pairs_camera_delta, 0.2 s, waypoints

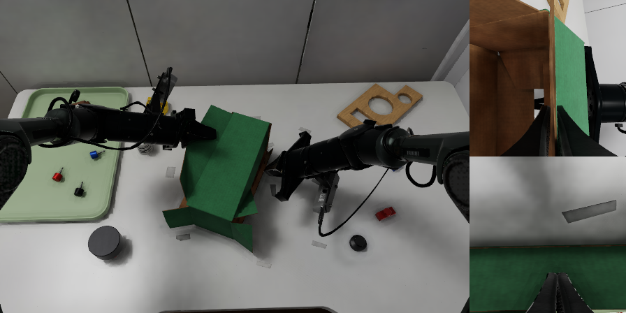R 81 32 748, -59 20 78, -39 78 -49, 0. L -49 -46 693, 90 5 43, 42 -32 -85, 2. Camera 698, 0 -53 -85

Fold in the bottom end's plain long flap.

R: position x=-2 y=+3 z=-6 rotation rx=+0.3 ry=-1.3 rz=-1.0 grip=+1 | L: position x=+0 y=+0 z=+0 grip=-2
